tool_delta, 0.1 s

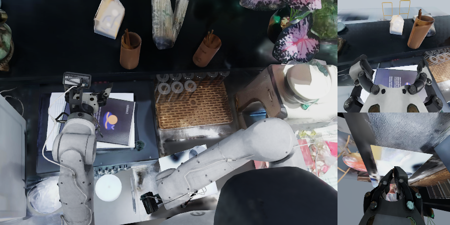R 224 1005 89, 24 96 10, -43 1 91, 3. L -101 777 388, 3 27 96, 100 -2 -3, 120. Camera 1072, 18 92 35, 98 -20 0

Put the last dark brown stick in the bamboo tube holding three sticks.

R492503463499501500497
